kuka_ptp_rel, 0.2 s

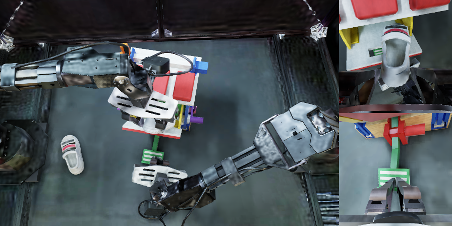R joints 20 39 -7 -45 65 -34, -45 32 23, 60 22 -77, -9 -94 -34, 0. L joints 4 10 -9 -7 79 -65, -4 26 226, -10 -18 -98, -37 -91 21, 45. Camera -231 -17 837, 39 0 -92, -3 -100 -1

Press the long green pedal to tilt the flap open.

R: PTP_REL {A1 0.02, A2 -0.02, A3 0.18, A4 -0.04, A5 -0.09, A6 0.14}
L: PTP_REL {A1 -0.23, A2 2.58, A3 -2.53, A4 0.89, A5 1.81, A6 -2.09}
L: GRIP(0.2)
